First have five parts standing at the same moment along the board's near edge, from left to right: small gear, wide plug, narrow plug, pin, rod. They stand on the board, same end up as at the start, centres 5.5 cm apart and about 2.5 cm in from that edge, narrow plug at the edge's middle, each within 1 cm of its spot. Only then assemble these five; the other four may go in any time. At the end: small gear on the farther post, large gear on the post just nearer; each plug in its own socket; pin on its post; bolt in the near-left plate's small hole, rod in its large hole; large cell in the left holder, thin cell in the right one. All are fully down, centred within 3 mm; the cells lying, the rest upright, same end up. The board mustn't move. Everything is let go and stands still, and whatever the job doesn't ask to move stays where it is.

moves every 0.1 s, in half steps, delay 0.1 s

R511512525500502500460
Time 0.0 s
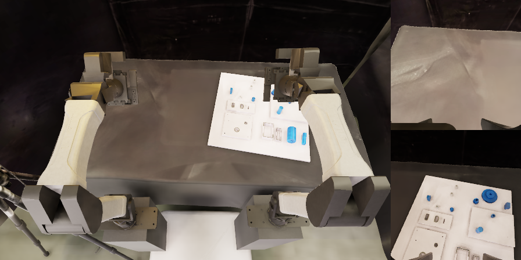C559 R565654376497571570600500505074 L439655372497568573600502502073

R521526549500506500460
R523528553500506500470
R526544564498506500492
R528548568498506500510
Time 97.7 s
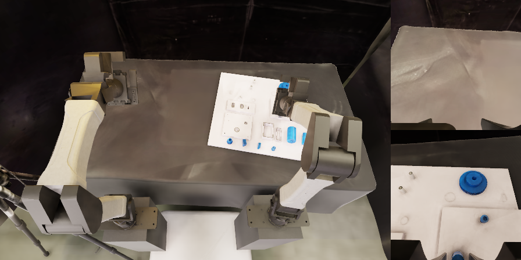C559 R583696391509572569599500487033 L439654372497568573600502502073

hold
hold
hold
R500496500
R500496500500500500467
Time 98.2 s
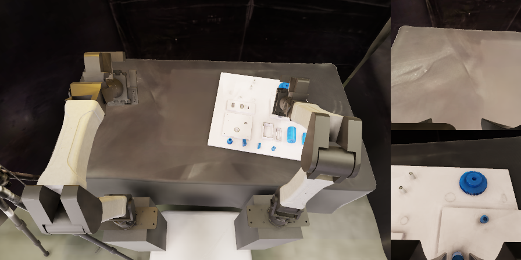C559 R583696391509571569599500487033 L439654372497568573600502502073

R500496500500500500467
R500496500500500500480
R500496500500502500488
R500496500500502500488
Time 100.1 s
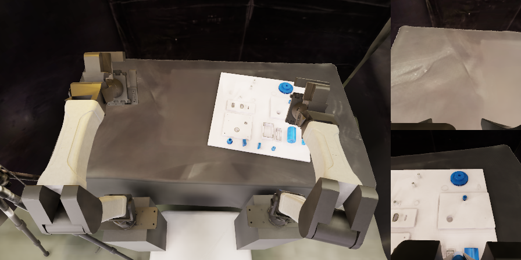C559 R584676368514568572598500481013 L439654372497568573600502502073

R507552406490512501490
R507564420490510501490
R505566440490508501490
R504564456492506502490
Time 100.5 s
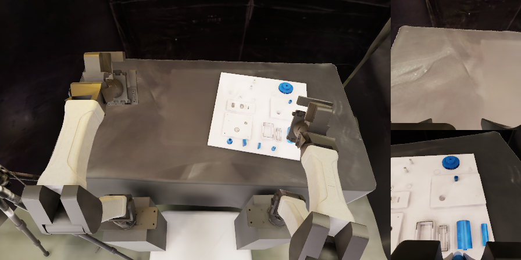C559 R584683353518570570597500475013 L439654372497568573600502502073

R504552468494504502490
R505536480
R506516494
R506514502
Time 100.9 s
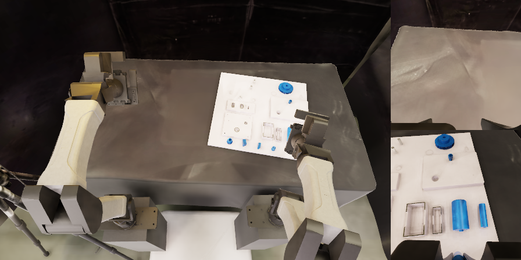C559 R585691348519573566596500473013 L439654372497568573600502502073

R504516508
R502520506
R502522506
R500518506
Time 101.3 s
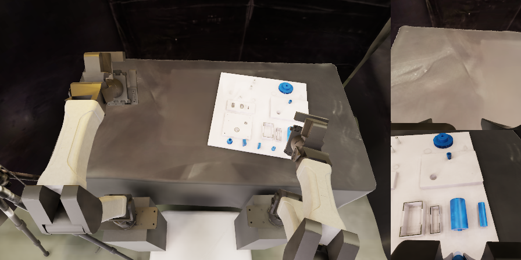C559 R585693348519572567596500473013 L439654372497568573600502502073

R502518506
R500520506
R500518504
R500514504
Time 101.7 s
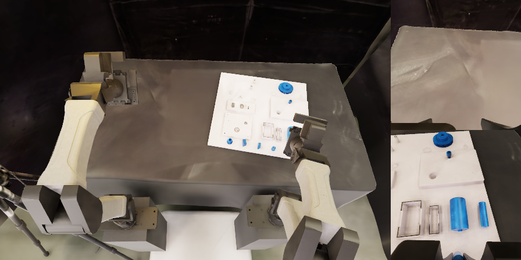C559 R585694348519571567596500473013 L439654372497568573600502502073

R500510504
R500508504
R500510502
R500510500
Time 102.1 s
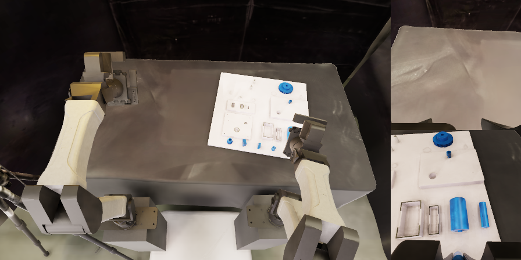C559 R585695349520571568596500473013 L439654372497568573600502502073

R500508500
R500504500
hold
hold
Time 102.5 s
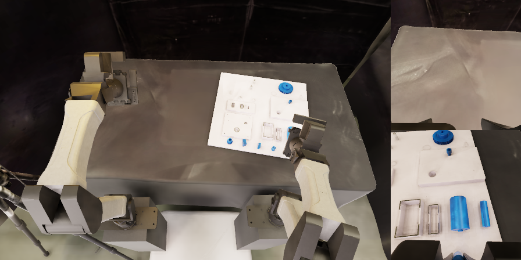C559 R585696349519571567596500473013 L439654372497568573600502502073

hold
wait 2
R500502500500502500517
R500502500500502500517
R500502500500502500516
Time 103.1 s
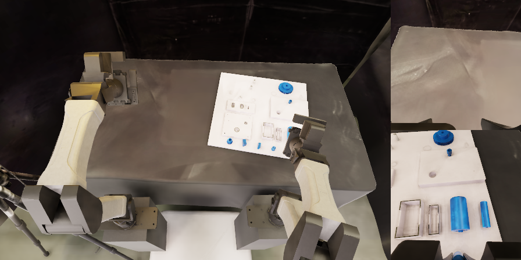C559 R585696349519571568596500473022 L439654372497568573600502502073

hold
hold
hold
hold
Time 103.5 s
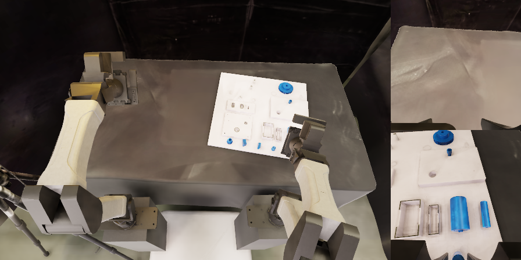C559 R585696349519571568596500473028 L439654372497568573600502502073

hold
R500484498
R498468498
R498446498
R500424502
